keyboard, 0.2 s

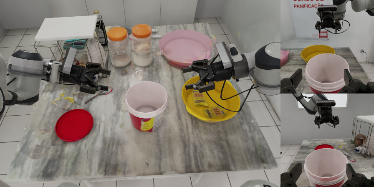R 153 560 525, -96 29 2, 2 1 100, 88. L -149 561 529, 95 30 -1, -1 0 -100, 84. Camera 861, -3 78 63, 100 4 0

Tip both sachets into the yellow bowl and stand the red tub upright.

esc
